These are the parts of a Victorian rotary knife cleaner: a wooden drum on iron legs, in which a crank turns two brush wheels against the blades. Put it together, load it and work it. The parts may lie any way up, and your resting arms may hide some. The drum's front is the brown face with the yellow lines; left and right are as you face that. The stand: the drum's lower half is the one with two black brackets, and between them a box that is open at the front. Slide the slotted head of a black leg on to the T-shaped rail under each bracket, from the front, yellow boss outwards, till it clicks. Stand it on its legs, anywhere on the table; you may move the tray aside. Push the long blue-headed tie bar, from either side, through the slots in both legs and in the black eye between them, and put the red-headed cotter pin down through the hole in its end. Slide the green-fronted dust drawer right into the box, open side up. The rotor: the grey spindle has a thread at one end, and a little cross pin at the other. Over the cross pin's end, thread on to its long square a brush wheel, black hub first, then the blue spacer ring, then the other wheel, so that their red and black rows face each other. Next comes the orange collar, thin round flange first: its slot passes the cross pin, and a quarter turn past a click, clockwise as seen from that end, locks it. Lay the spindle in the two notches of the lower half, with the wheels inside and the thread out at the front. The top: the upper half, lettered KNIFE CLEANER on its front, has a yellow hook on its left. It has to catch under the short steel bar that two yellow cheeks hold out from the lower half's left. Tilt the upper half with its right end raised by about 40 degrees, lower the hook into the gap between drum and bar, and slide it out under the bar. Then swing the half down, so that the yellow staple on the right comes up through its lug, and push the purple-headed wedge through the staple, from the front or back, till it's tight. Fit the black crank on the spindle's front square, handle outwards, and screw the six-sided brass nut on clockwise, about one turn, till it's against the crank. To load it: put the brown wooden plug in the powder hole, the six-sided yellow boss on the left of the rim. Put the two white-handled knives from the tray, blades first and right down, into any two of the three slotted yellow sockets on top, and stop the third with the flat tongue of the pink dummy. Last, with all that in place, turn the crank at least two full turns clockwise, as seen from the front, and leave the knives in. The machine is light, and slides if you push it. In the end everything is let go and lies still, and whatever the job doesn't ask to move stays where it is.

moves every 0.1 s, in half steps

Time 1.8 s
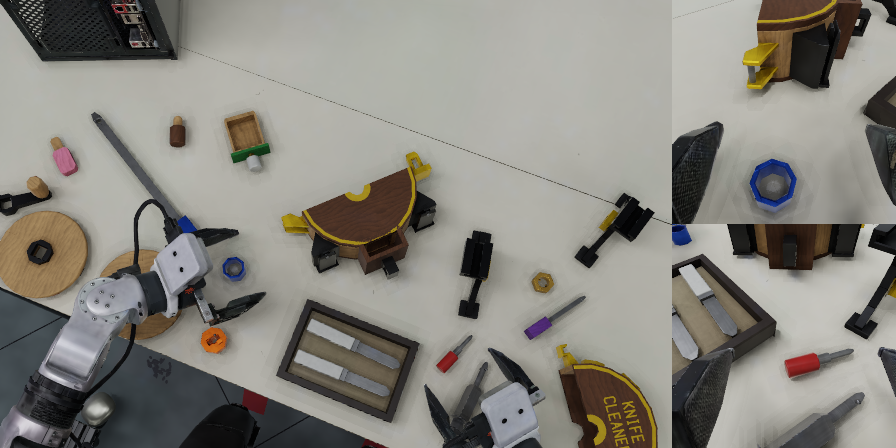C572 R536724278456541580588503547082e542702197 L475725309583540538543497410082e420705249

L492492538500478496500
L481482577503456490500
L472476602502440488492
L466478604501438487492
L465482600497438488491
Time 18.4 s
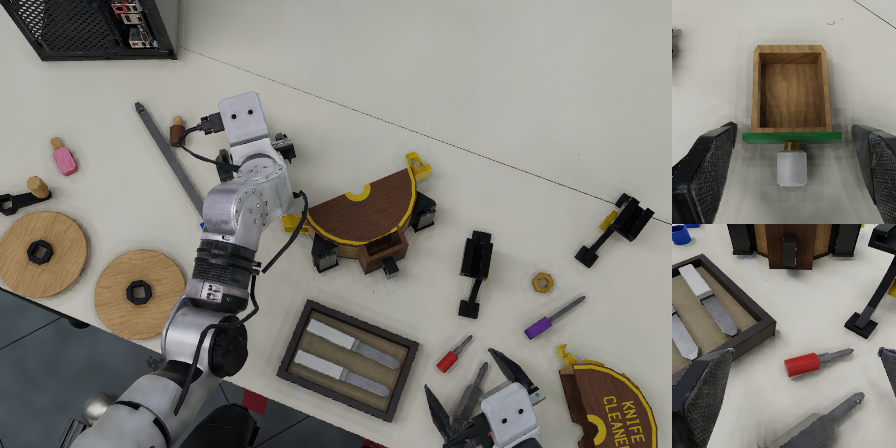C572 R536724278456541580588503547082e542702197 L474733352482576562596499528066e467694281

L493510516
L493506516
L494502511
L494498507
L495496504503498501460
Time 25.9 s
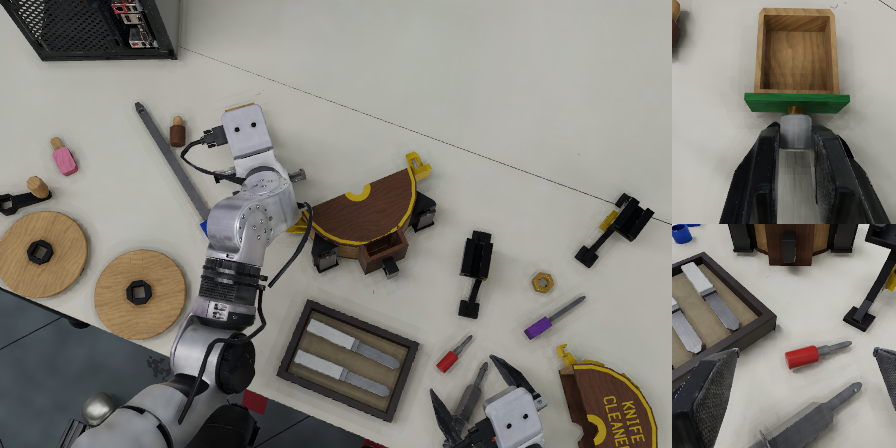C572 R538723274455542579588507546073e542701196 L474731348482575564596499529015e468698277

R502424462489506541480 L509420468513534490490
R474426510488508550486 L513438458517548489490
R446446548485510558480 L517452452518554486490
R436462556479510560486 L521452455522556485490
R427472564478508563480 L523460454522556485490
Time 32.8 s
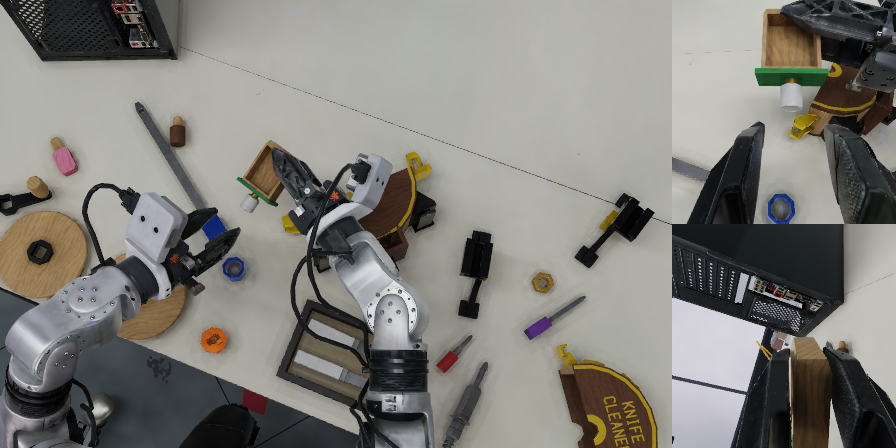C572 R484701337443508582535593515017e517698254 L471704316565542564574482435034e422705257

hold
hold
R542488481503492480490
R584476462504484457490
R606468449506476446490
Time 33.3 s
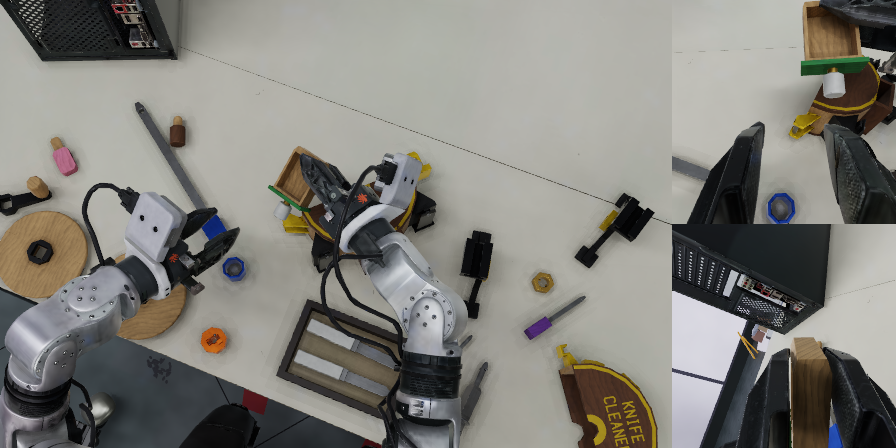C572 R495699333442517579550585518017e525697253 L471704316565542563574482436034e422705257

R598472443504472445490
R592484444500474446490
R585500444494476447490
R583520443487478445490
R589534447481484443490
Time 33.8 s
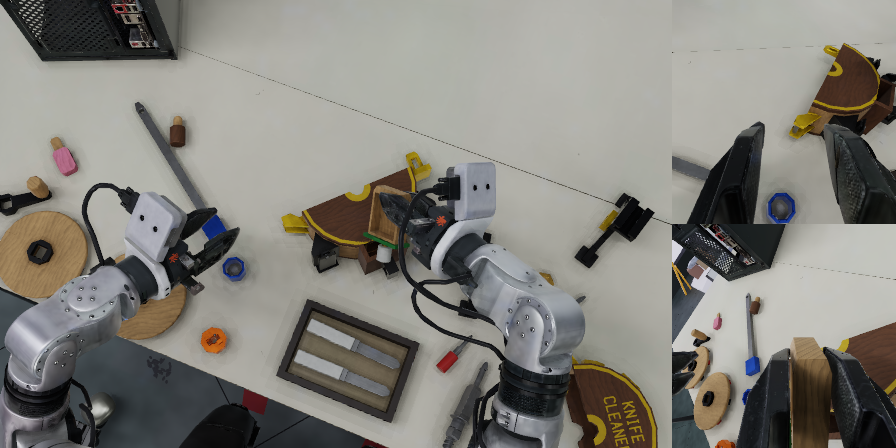C572 R517699321442547567578557527017e544686250 L471704316565542563574482436034e422705257

R599542441477488442490
R609544434473492444490
R619544426468498448490
R621542421465504451490
R615542411462508455490
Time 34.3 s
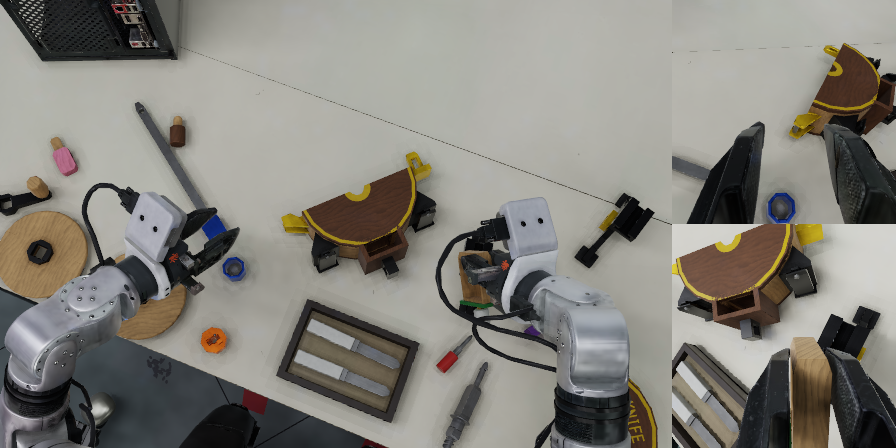C572 R541708305465580549594527522017e555675243 L471704316565542563574482436034e422705257

R607544403459512456490e530458458
R592546396456518460490e523472461
R574550390454522465490
R548560410462518474490
R540568428471516481490
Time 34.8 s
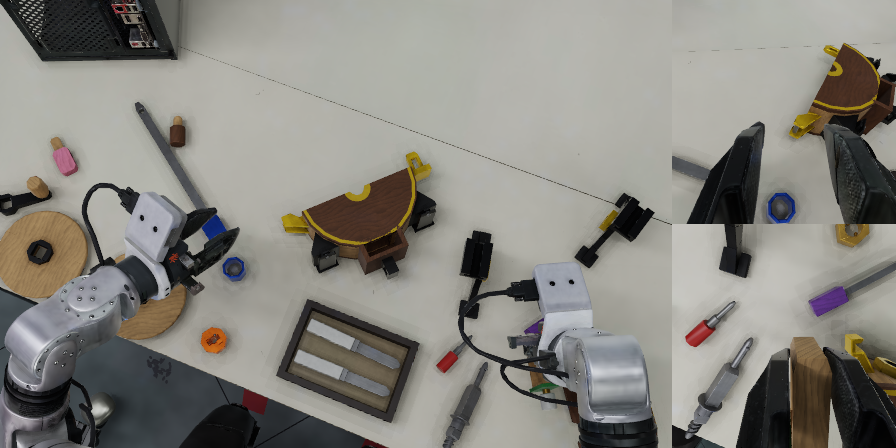C572 R559720282496598521600502508017e559671236 L471704316565542563574482436034e422705257

R522568463486510493490
R515560490499508496490
R509550507504506499490
R515542509506506498490e500504496
R518522508506506498490e503492497
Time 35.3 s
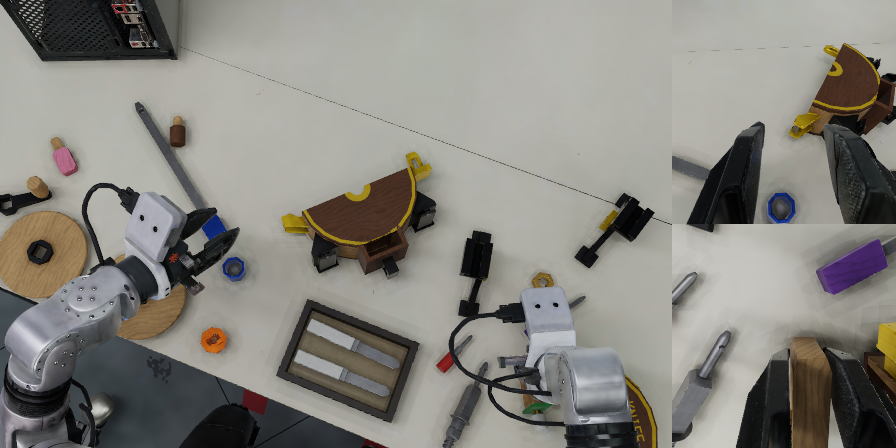C572 R559733279498599517600500507017e559676234 L471704316565542563574482436034e422705257

R514508503504506500490
R512506502502508499490
R512506502502508499490
R513506501501508497490
R512506502501506497490
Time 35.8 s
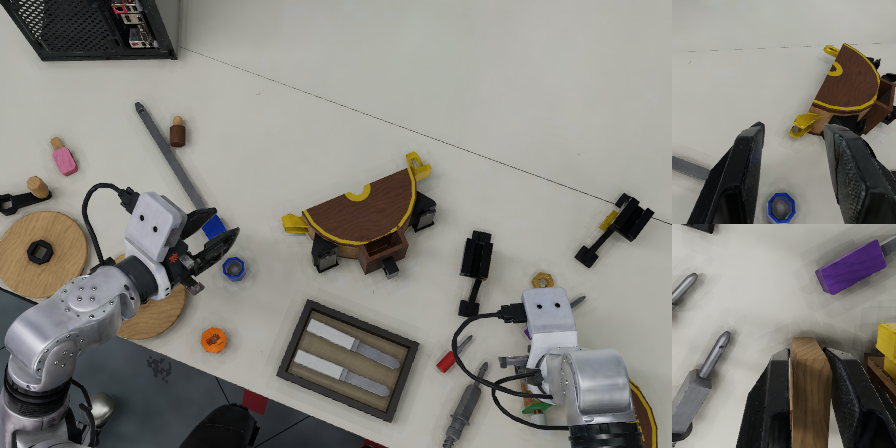C572 R559733279498599517600501507017e559674234 L471704316565542563574482436034e422705257

R512506502501506497490
R512506502502506499490
R512506502502506499490
R511500500502506499490
R509492496502506499490
R514480498504510499490
R522468500504512499490
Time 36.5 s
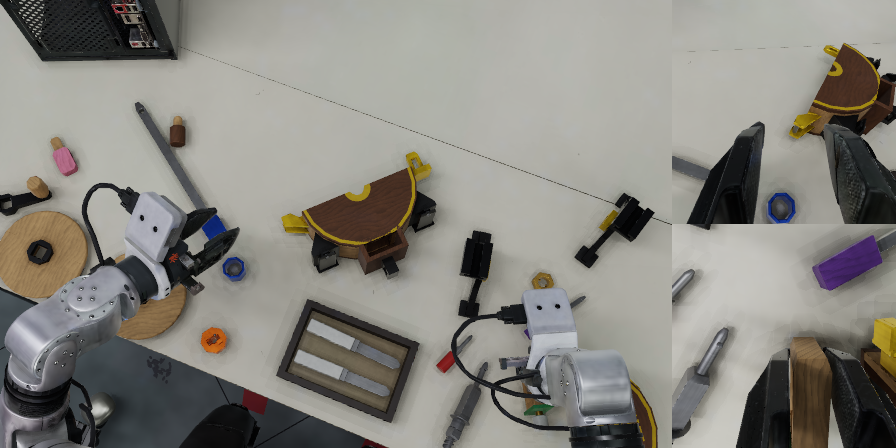C572 R560732279499599517600500506017e559674234 L471704316565542563574482436034e422705257

R519450503504512500490
R515434505504510500490e505454496
R507438512509506505490e505452496
R498452516510504509490
R492464523511502511490
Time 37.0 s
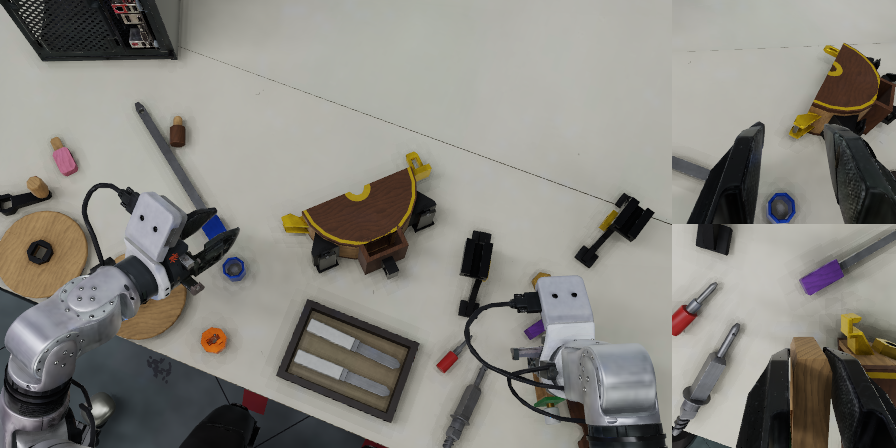C572 R560721281498598521600501506017e560666234 L471704316565542563574482436034e422705257

R494458528513502510490
R503470518511504506490
R510484509507506501490e500486496
R513490506504506500490e500488496
R509492505503506501490
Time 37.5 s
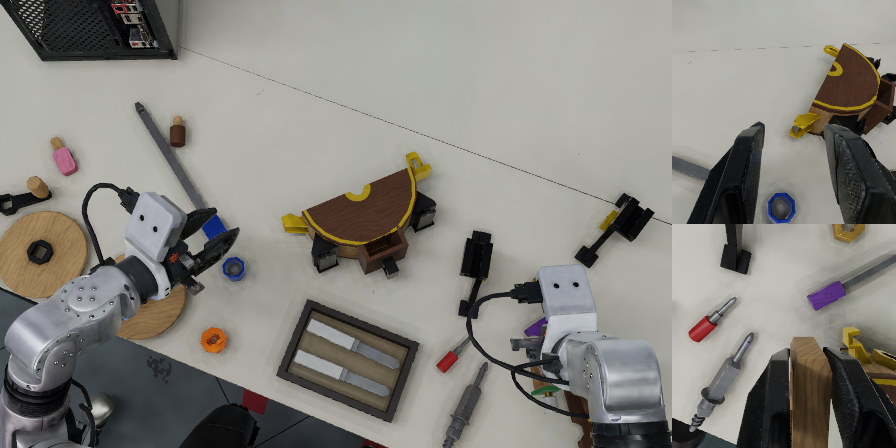C572 R559717283495597523600503507017e560664234 L471704316565542563574482436034e422705257

R509494505505506502490
R509492507505506502490
R507492508505504502490
R506494504
R504496505
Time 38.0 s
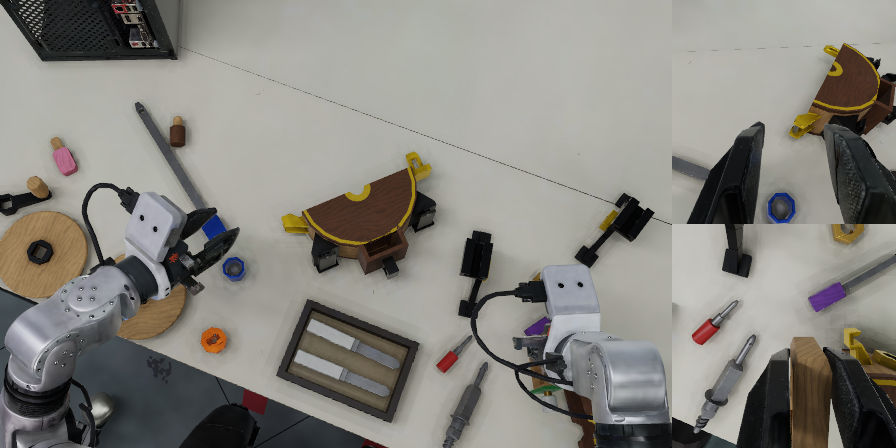C572 R559717283493597525600505506017e560664234 L471704316565542563574482436034e422705257

R505496502
R505498502
hold
hold
hold
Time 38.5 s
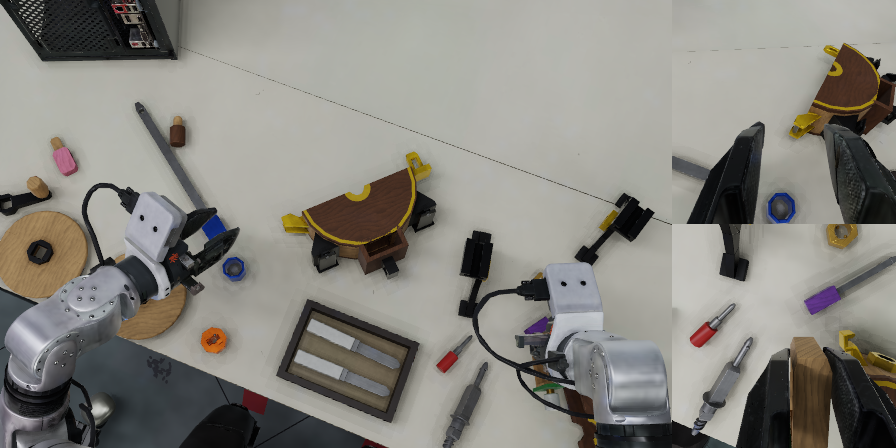C572 R559716284494596526600505505017e560663234 L471704316565542563574482436034e422705257

hold
R498532486492508497490
R497564471487514494490
R489574472487512499490
R487562488494508500490
R491550499
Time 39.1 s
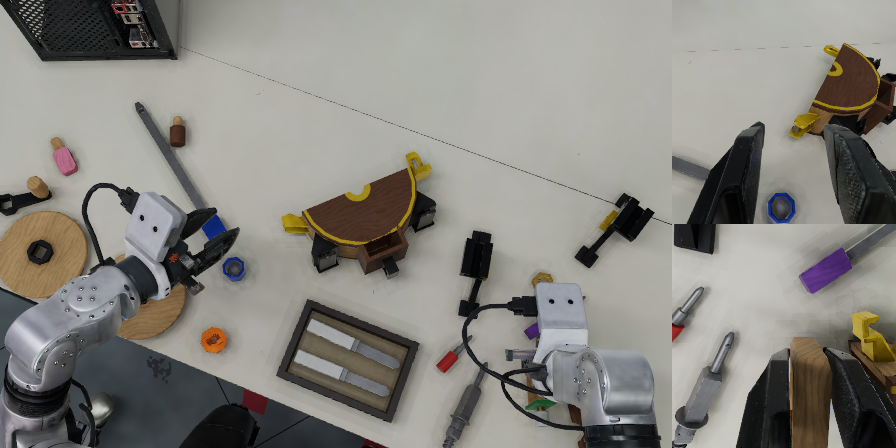C572 R560727280500598519600500498017e560669233 L471704316565542563574482436034e422705257

R493546499
R497528499
R499514498
R499506496
R496506495
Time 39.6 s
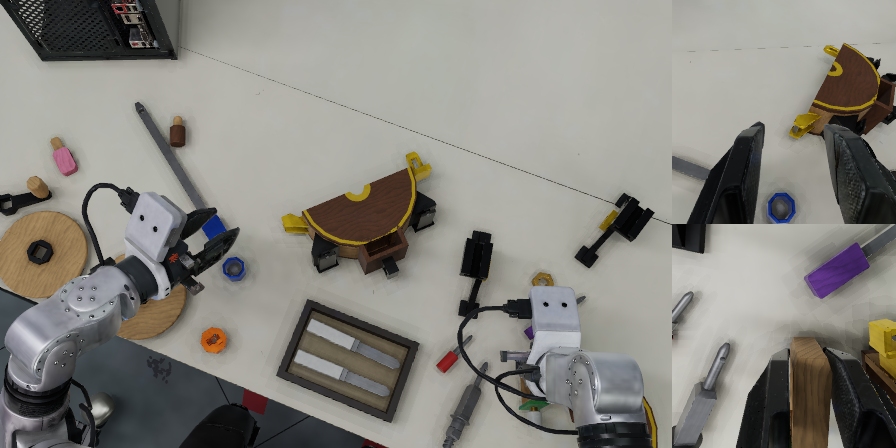C572 R560732280500598519600501497017e560672234 L471704316565542563574482436034e422705257

R496506495
R496506495
R497506497
R497504497
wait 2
R497502499500498500520
R499502498500500500520
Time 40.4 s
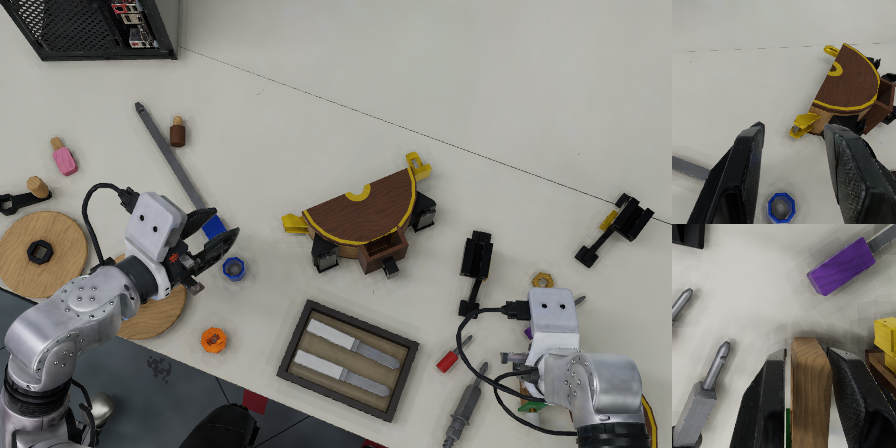C572 R559733279499598519600501497027e560672233 L471704316565542563574482436034e422705257

R500486496500500500515
R500468496
R497456493
R498452494
R495452493
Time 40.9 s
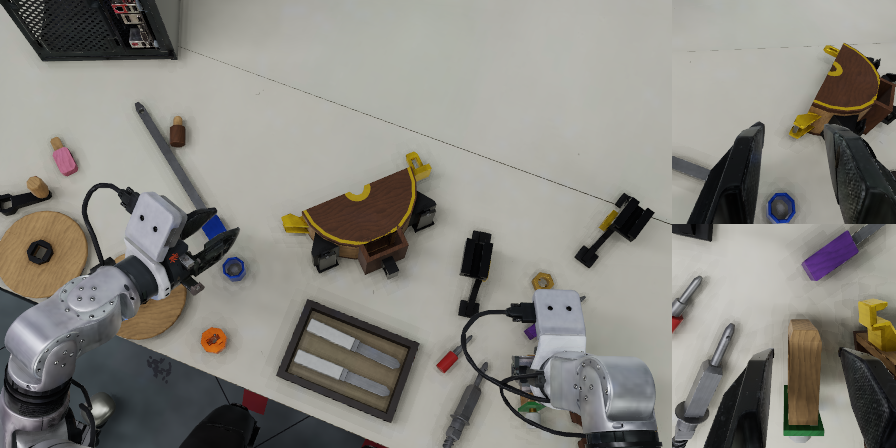C572 R560727278500598518600500497035e561669232 L471704316565542563574482436034e422705257

R498452494
R497468497
R497482499
R498492501
R499492503
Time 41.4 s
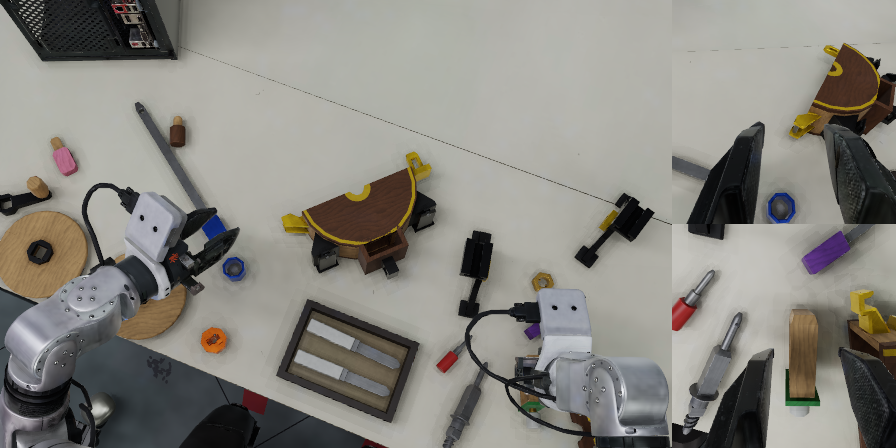C572 R559723277500598518600501497035e561667231 L471704316565542563574482436034e422705257

R499492503
R499492503
R499494503
R501496502
hold
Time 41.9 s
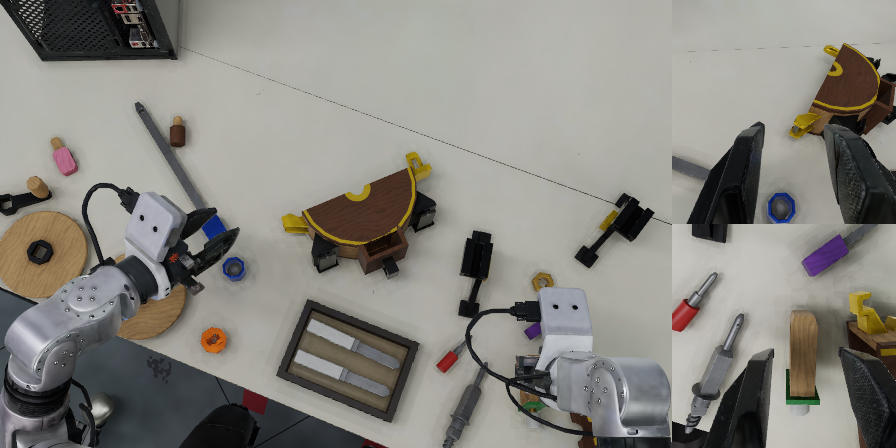C572 R559722277500598519600501497035e561667231 L471704316565542563574482436034e423705257

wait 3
L491514510493478505500
L482528520488458507500
L479538522482448509500
L474542521481446512500e548520511
L474542521481446512500e533510506
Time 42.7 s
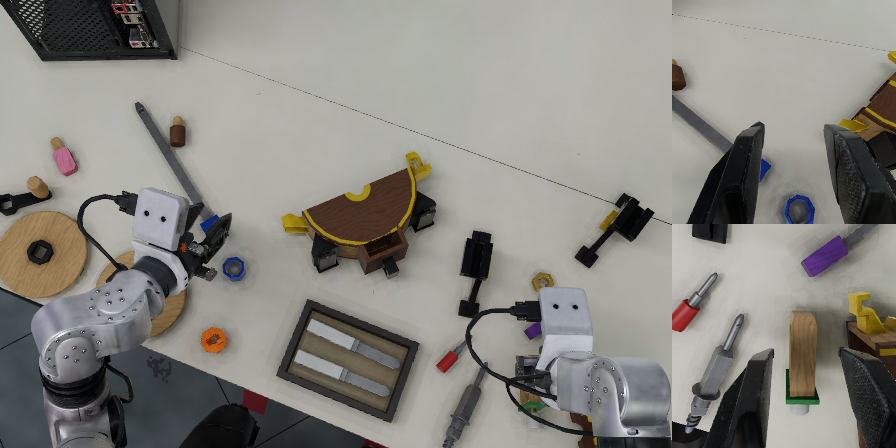C572 R559722277500598519600501497035e561667231 L466710321537552577593482467034e434710260

L479540522480446510500
L485538521481446507500
L485538521482446509500
L479538523483444511500e545502514
L477536524483444511500e546498518
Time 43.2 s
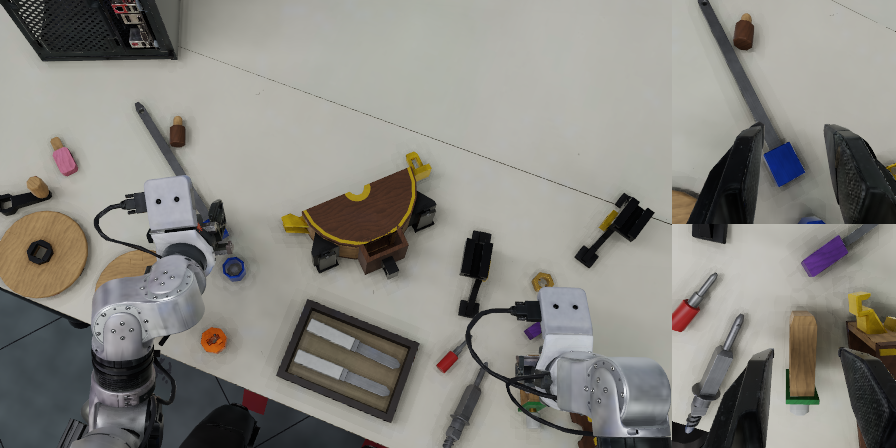C572 R559722277500598519600501497035e561667231 L461718326503563577599486508034e443712262

L480536525483444511500
L480536525483444511500
L479532523484448513500
L482528520486454512500
L492516512492472507500e541490511
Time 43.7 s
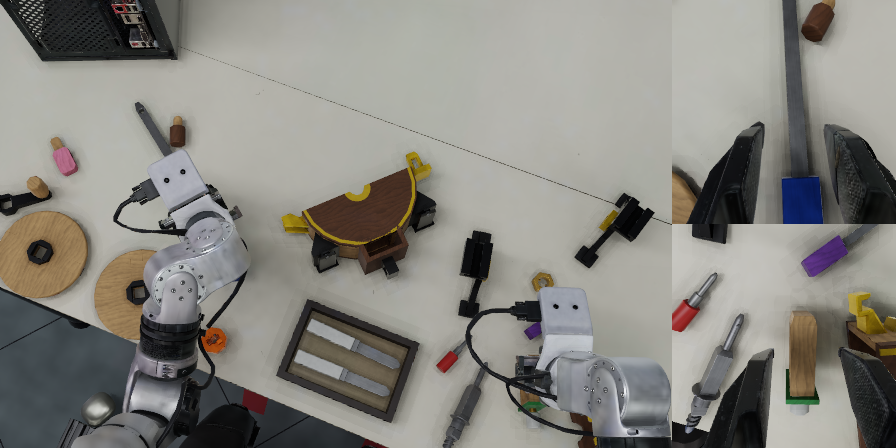C572 R559722277500598519600501497035e561667231 L455727332466573560586498551034e454710267

L500504506500490504500e529496501
L503494503
L507488506
L513488506
L513488506
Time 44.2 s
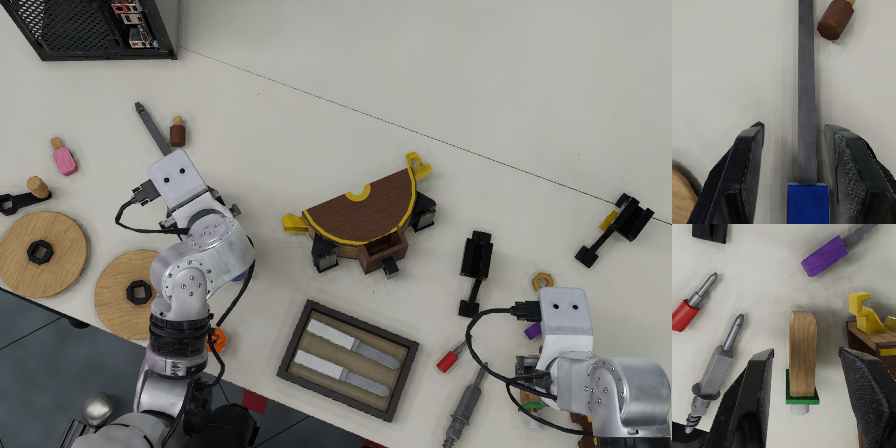C572 R559722277500598519600501497035e561667231 L454729332462573557584500555034e456710267

L512490504
L510492503
L505496502
hold
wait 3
L495514515
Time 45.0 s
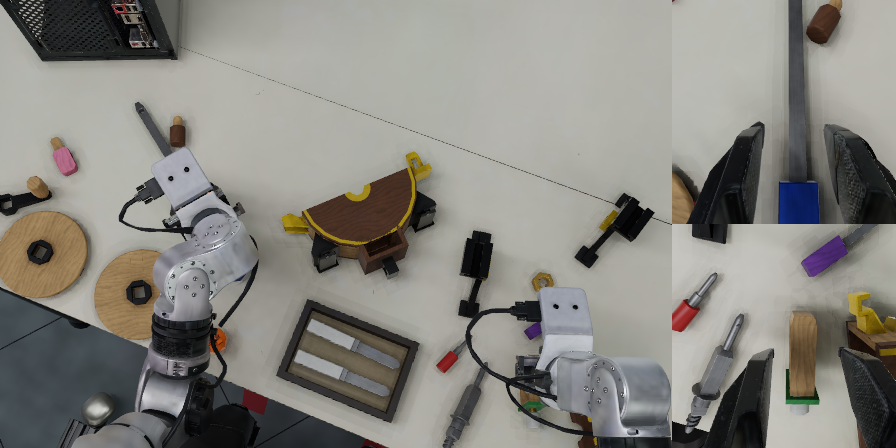C572 R559722277500598519600501497035e561667231 L455727332463572559585500553034e457710267

L492526527
L486532529
L486530523
L488524518
L487518516
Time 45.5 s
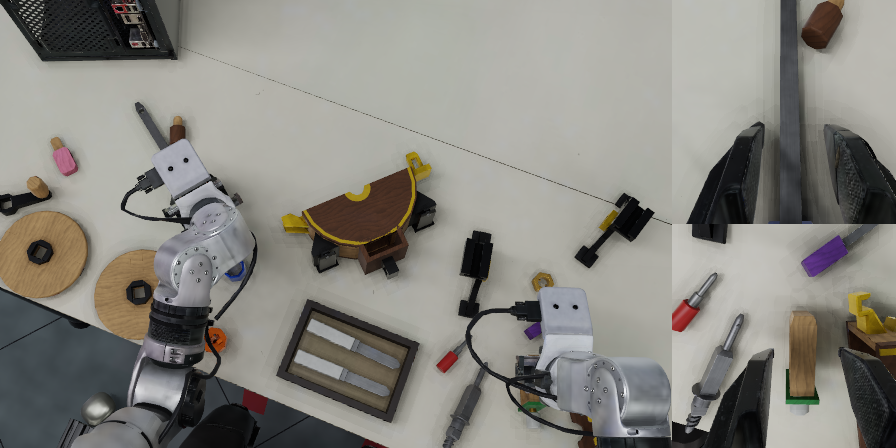C572 R559722277500598519600501497035e561667231 L454733338464572559585499552034e455709269

L488514513
L487512512
L491508506
L493502503
L494500502500498500466
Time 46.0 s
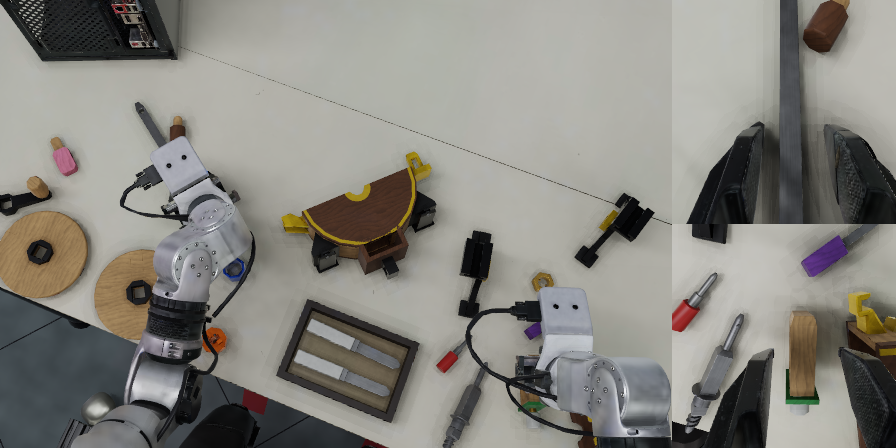C572 R559722277500598519600501497035e561667231 L453735339464572559585499552027e454708270

L494500502500498500466
L494500500500498500480
L494500500500500500488
L496500500500500500488
L496500501500500500488e508500499
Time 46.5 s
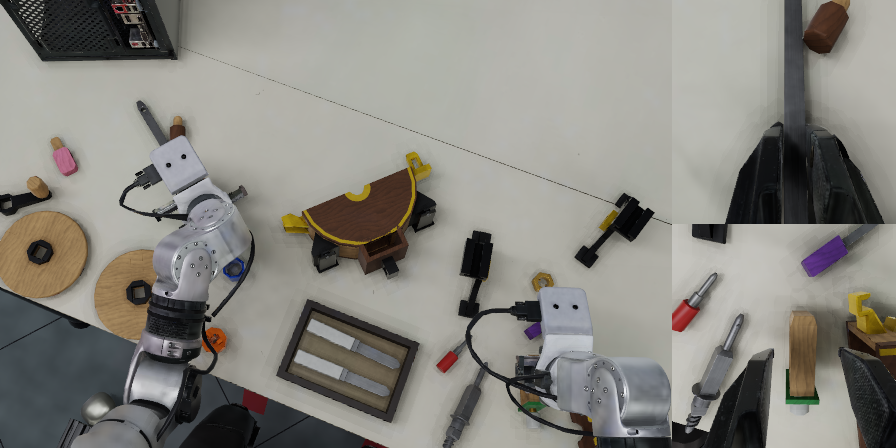C572 R559722277500598519600501497035e561667231 L452735339464572559585499552012e454708270

hold
hold
hold
hold
hold
R471486540514496514500 L512454504504502499490
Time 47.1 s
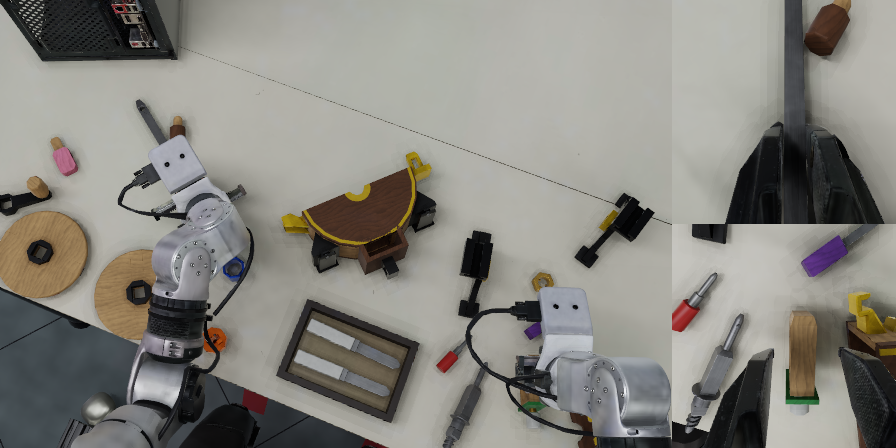C572 R559722278498598520600502497035e561667232 L452734339464572559585500552012e455707271

R440472580530492527500 L525408507507506495490
R419460608541490537500 L560392525518514486490
R416454612544492539500 L588404538524524480490
R416446607543492543495 L606418539528528478490
R416438601544494545495 L612416537530530479490
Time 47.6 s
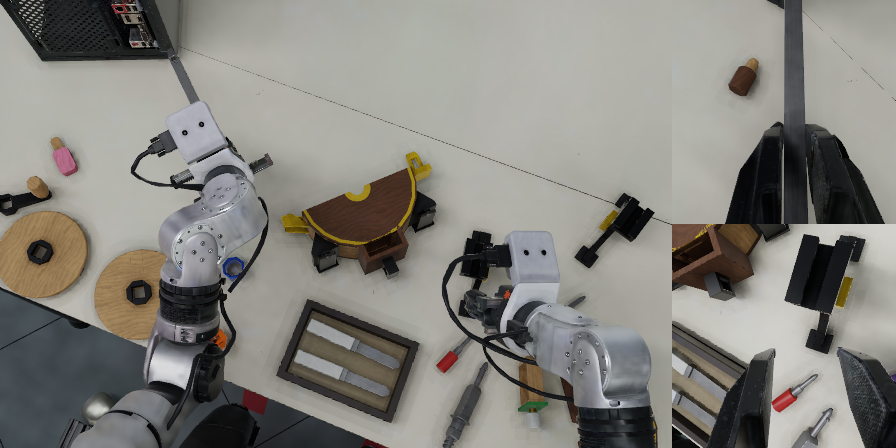C572 R542715297473587542596527507034e559669238 L464716345477566571589486542012e460703275

R420434590541494548495 L615412529532530478490
R420430584540496551500 L614408525532530478490
R426430573536496552500e477536529 L610406516530530479490
R429426565535498555500e475540529 L606406511529530480490
R441426556532500554500 L592416504525526481490
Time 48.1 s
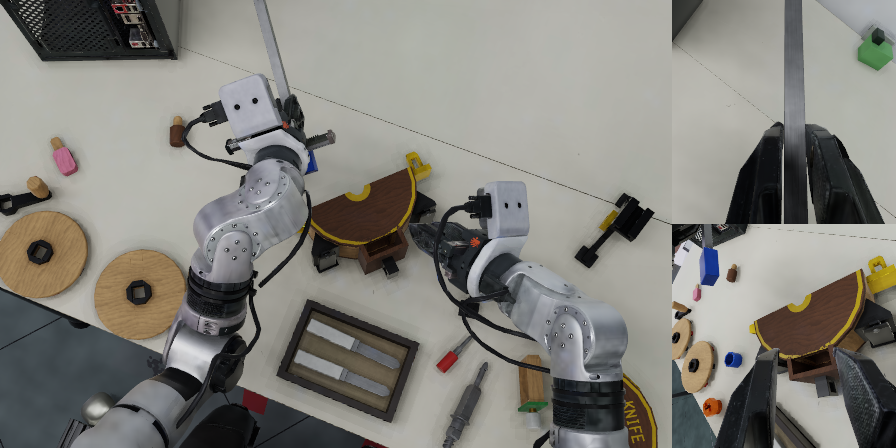C572 R524700316441552562577560522029e554676245 L489694350505548588592463515012e467697278

R449426551531500555500 L581424498522524485490
R452434541526500554500 L567438495518520486490
R458442534522500554500 L558444494517516489490
R463448526519498548500 L548454496513514490490
R470452521516498541500e473528518 L542458496511512491490
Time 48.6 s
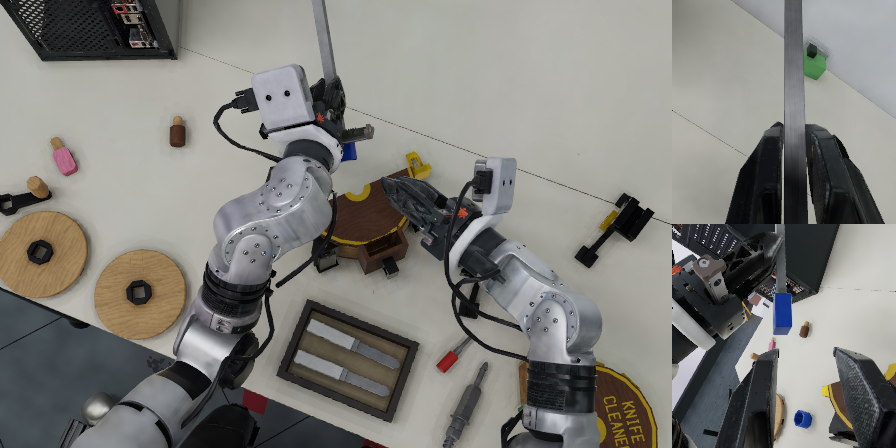C572 R515689324430520568553578533029e549681249 L501684350518537591590456500012e470694279

R480468510510498526500e478522511 L527472498507508495490
R491484504506500510500 L518482497505504496490
R497494499 L512488497
R488496498 L510488498
R487494499 L508488499
